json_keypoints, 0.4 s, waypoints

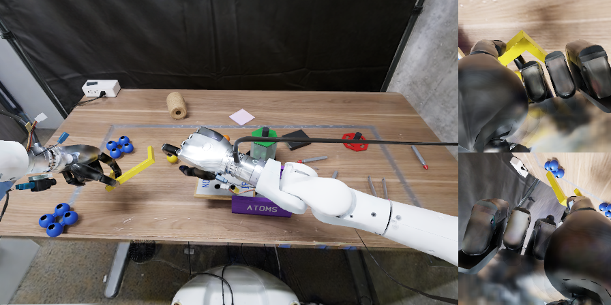R 416 158 187, 43 59 -68, -39 -56 -73, 30, tips -22 -141 240, -21 -183 242, -3 -138 146, 20 -138 142, 36 -148 131. L 403 322 123, -16 -59 -79, 84 34 -42, 16, tips -27 154 226, -28 178 227, -6 148 137, 11 154 131, 27 162 117. Camera 30 23 631, 68 1 -73, 1 -100 -1
{"right": {"points": [364.9, 86.9, 269.2, 425.9, 171.9, 205.3, 406.6, 143.6, 168.9], "thumb": [-22.0, -140.6, 240.5], "index": [-21.1, -183.3, 241.8], "middle": [-3.1, -138.5, 145.9], "ring": [20.1, -137.6, 141.8], "little": [36.1, -147.8, 130.5]}, "left": {"points": [422.2, 392.3, 218.5, 418.1, 328.0, 115.7, 388.3, 315.8, 130.7], "thumb": [-26.8, 154.2, 226.0], "index": [-28.5, 178.1, 226.7], "middle": [-6.1, 148.2, 136.8], "ring": [10.7, 154.3, 130.6], "little": [27.2, 162.1, 117.4]}}

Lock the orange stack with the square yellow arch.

{"right": {"points": [350.3, 100.1, 255.6, 412.4, 188.0, 197.3, 396.1, 161.4, 160.0]}, "left": {"points": [420.2, 362.2, 218.7, 406.7, 290.1, 123.1, 389.8, 283.7, 132.5], "thumb": [-26.8, 154.1, 226.1], "index": [-28.4, 178.0, 226.7], "middle": [-6.0, 148.2, 136.8], "ring": [10.7, 154.4, 130.5]}}
